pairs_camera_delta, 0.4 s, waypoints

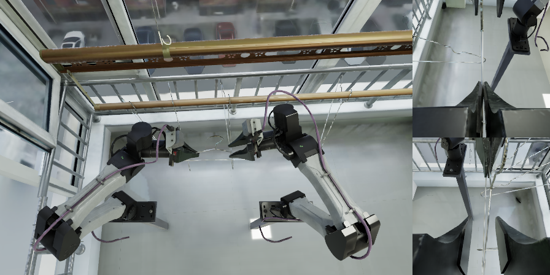R 84 42 823, -97 17 20, -8 -91 40, 31. L -36 55 856, 98 2 17, 6 88 -46, 2. Camera 1031, -1 -39 -92

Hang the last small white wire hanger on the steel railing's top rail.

R: position x=+25 y=-11 z=-17 rotation rx=-0.2 ry=+2.5 rz=+0.8 grip=+1 | L: position x=-13 y=-11 z=-25 rotation rx=+2.4 ry=-0.9 rz=-2.1 grip=-2
